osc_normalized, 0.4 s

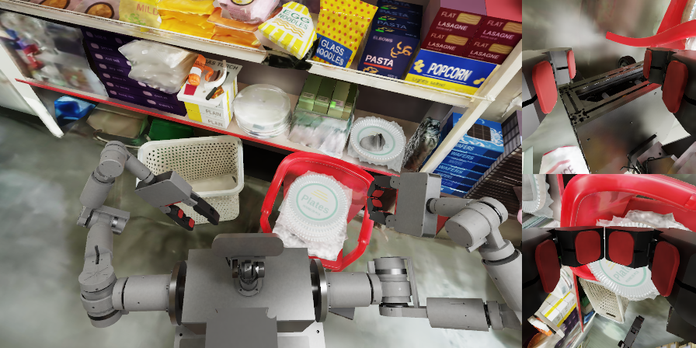R 318 -428 638, 50 22 -84, -87 15 -48, 1. L 324 188 441, -18 -52 -84, -9 -84 54, 106. Camera -191 -7 1616, 53 -3 -84, -2 -100 2

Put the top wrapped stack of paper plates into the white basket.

[0.269, 0.340, -0.149, 0.151, 0.250, -0.062, 1.00, -0.168, -0.707, 0.219, -0.400, 0.094, -0.055, -1.00]
